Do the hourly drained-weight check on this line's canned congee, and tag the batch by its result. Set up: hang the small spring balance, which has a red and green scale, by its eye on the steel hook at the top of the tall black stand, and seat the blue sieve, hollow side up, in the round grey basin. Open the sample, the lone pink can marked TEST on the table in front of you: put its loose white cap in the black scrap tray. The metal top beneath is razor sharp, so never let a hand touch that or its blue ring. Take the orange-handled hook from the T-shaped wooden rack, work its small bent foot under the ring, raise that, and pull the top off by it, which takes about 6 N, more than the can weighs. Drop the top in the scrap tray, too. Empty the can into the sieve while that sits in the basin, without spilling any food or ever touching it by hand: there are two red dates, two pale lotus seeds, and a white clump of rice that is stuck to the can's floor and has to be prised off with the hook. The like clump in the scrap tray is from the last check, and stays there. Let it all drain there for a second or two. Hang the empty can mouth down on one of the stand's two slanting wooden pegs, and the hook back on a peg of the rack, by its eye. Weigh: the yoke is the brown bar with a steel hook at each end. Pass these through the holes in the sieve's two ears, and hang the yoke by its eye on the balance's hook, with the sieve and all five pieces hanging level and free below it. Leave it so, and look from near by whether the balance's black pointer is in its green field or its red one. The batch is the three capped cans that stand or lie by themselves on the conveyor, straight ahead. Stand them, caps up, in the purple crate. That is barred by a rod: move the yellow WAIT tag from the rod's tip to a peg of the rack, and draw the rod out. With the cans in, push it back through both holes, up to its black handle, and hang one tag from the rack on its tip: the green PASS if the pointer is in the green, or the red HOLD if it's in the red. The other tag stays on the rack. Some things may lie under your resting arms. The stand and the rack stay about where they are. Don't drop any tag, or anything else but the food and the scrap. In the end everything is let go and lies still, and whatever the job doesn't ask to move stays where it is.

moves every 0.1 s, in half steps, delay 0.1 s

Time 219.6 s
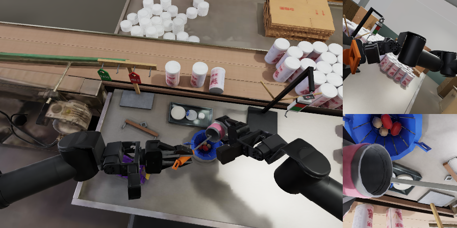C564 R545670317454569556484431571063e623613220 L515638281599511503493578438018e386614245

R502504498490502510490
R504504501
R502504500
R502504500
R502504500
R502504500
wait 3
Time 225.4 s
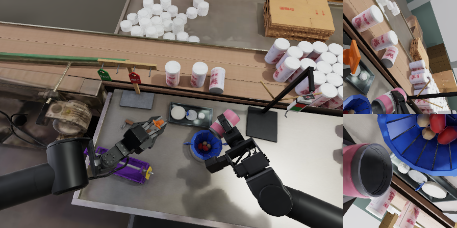C564 R551668322489547588441426532063e617621221 L492647316560539570567524430018e384610242

R494504489516502480490 L475510573471454498490e552572526
R491504488516502480490 L475508575471454496490
R491506486514500481490 L474510577471454496490
R491506488514500481490 L474510577471454496490
R491504488516500480490e481526490 L476510571472458496490
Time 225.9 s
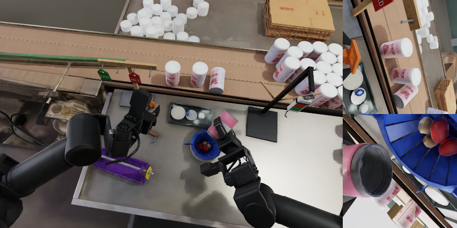C564 R549666320496535594429433522063e614625221 L485652332531559575590507457018e396624250

R489504486516500480490e479526490 L479510566475460497490
R493506485514502481490 L483508553479468498490
R489502486514502481490 L488504541483476497490
R488504484514500481490 L491502524491488498490
R488504484515500483490 L498498511
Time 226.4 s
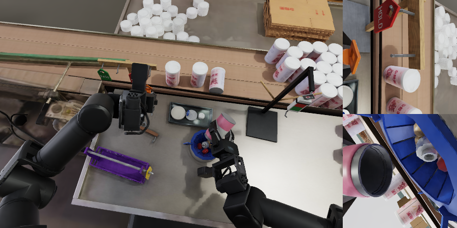C564 R546664317502517598416446511063e609630220 L481655345512573567599499484018e410629260

R496508491506502491490
R497508495
R502504498
R500504498
R502478498
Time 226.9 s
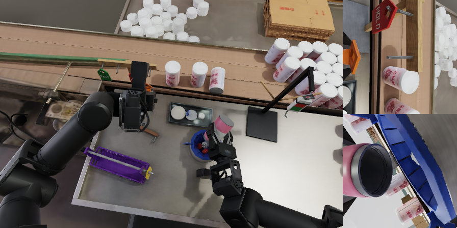C564 R545665316503514599414449510063e608631220 L480655345512573567599499484018e410629260

R505454497
R541442493507502503490
R575448486511506504490
R610454477515510505490
R623452472518510506490
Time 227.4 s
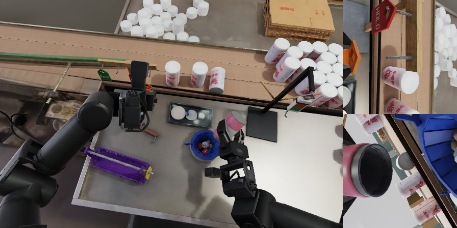C564 R555653314505509599416447509063e615624216 L480655345512573567599499484018e410629260

R635454469518512506490
R635454469518512506490e540446440
R635454469516512507490e535444443
R637454469516512507490
R635452469517512504490
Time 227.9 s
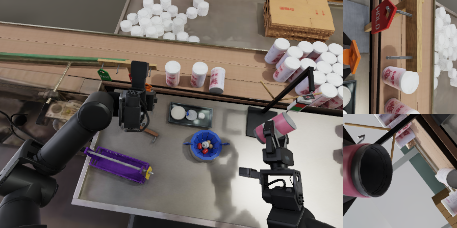C564 R592638307515491598421439506063e627609203 L480655345512573567599499484018e410629260

R632452468517512504490
R633454472518510506490
R632454476518510506490
R633456498518512506490
R631456519520512506490
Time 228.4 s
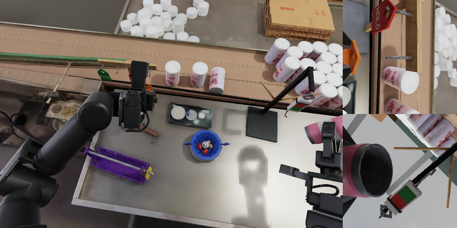C564 R626627302526476594426432503063e631597199 L480655345512573567599499484018e410629260

R609468563519510504490
R592480595517510503490
R567498614513508503490e473588547
R554504619511508502490e462596561
R546514590507508503490
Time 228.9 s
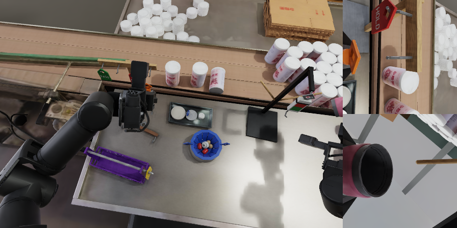C564 R646625326533466588429429499063e629604206 L480655345512573567599499484018e410629261

R533506569506506501490
R520498535504504499490
R508498510 Le495492503
R506500499 Le495492503
R503502497
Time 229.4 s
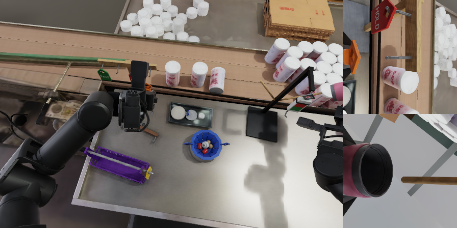C564 R650626335535464587430429499063e624613214 L480655345512573568599499484018e410629261

R503502497
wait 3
L504494520500498500490
L508490535
L508492529
L507496523502498502490
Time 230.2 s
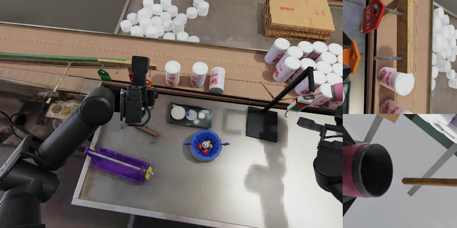C564 R650626334535464587430429499063e624612214 L481654350511573568599499485018e412627264

L505500523
L507500523
L503498514
L504504509
L504510507
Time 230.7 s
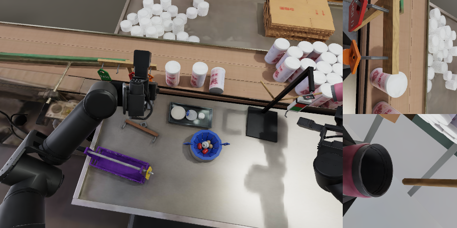C564 R650626334535464587430429499063e624612214 L482653355510572568599500486018e414627266

L503508505
L503506505
L504508507
L503508505
L503508503
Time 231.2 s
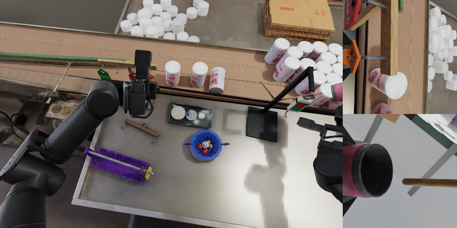C564 R650626334535464587430429499063e624612214 L482655356510572568599500486018e415627267

L502508502
L502506500500500500514
L502506500498500500513
L502504500498500500511
L502502500
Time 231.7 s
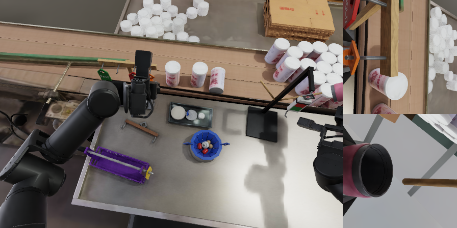C564 R650626334535464587430429499063e624613214 L482656357510572568599500486028e415627267

L502502498
L502504498
L502504498
L502502498
hold
L502504498
L502504498
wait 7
R484516503 L499480486
R469532507 L496458470
R448552513 L491452465500506500500
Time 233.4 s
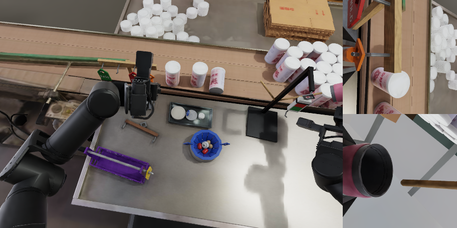C564 R649627334535464586429429499063e623614214 L483654354510573567599500486030e415627267

R442560514 L488460462498508502500
R440564515 L489496459495520507500
R439562513 L495528458492534512500
R450552513 L490556451488542519505
R457548511 L493566446486548521505
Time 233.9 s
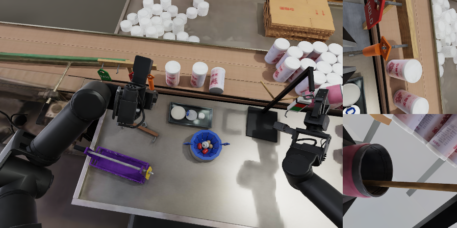C564 R634644338535465587430429499063e614625220 L482655341520579559592506461031e408623266

R471536508 L492564451486550521506
R479532507 L492560455486552521500
R491518504 L492548463487552523500
R496506501 L493540467487552523500
R500502500500500500520 L497528476488552521500e492434539
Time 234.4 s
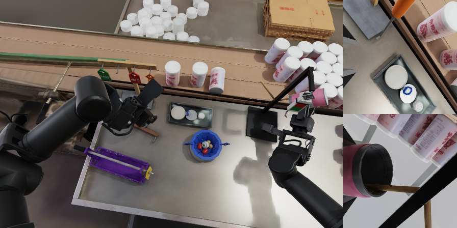C564 R630649339535464587429429499063e608630223 L481670329527589537565512425037e405617268

R500502500500500500520 L494524481488552521500e493424542
R498502500500500500518 L491516488489552523500
R498502500500500502505 L494512489489554523500
L496508493489554523500
R497502503 L495506495487554523500
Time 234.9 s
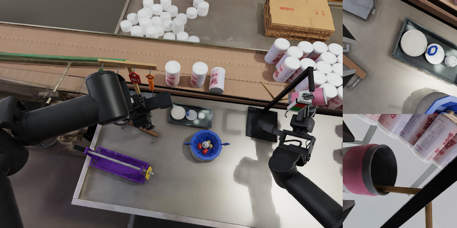C564 R630649339535464586429429499082e608630223 L480676323521597510514507401037e407599279

R497502503 L494504499487552523500
L490504502489552523500
L492504500488552521500
L492504502488550521500
L495502503491538516500
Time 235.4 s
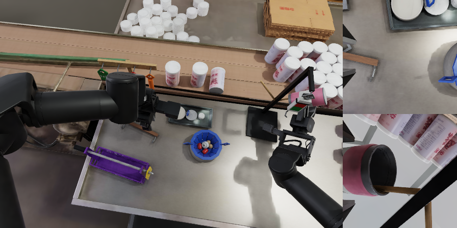C564 R630650339535464586429429499082e608630223 L480678322504600493470494405037e414588286

L495500503495528513500
L497498503497514507500
L499498504
L499498504
hold
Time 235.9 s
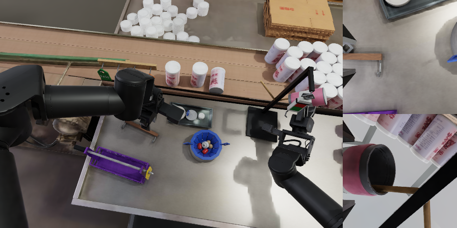C564 R630650339535464586430429499082e609630223 L479678322495599489455488411037e419585288

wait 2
R504496481 L500522498
R510492461 L499546494
R516490441 L497564486
R516488431 L497564486
R513492444 L498548490
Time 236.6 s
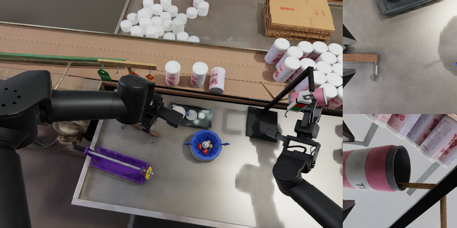C564 R632647329535464586430429499082e613627216 L479688321495599489455488411037e421589288

R511494455 L498540492
R511492455 L499538496
R508494470 L497526495498500500463
R502500489 L497510497498500500463
L500500500500500500475
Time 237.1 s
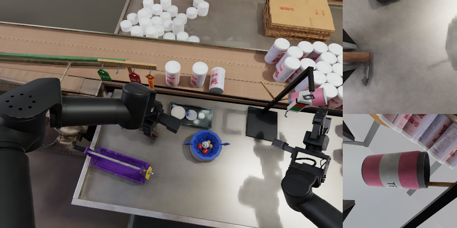C564 R634646321535464586430429499082e618624209 L478695320495599489455488411014e422593288

L502500500500500500486
L502500500500500500486
L502500500500500500486
L500480500
L500464500
L500460502
L501476504
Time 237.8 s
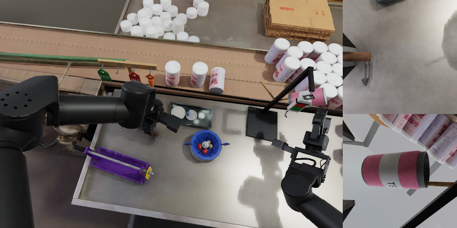C564 R634646321535464586430429499082e618624209 L478690319494599488455487412014e421592288

Re496506491 L500480502e489498496
Re496508491 L498478500e487498495
R502504498 L500480500
L500484502
L501484504
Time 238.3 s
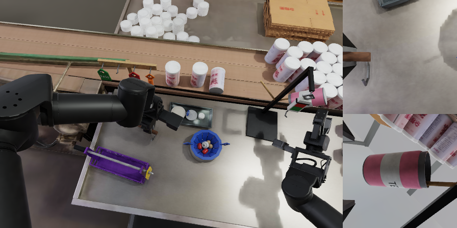C564 R634646320535464586429429499082e617624208 L478686319495599488455487412014e419590288

L500484502
L500484502
L500484502
L498488502
L498492502
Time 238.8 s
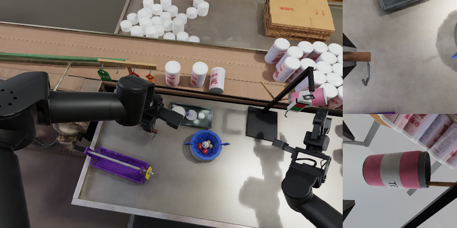C564 R634645320535464586430429499082e618624207 L479684319495599488455487412014e419588288

L500496502
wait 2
R487502495498490502500 L504486491500506492490
R475502489497480505500 L508474480503512485490
R461502480493466508493 L511458467506522478490
R445504473490454510493 L519446453504528472490
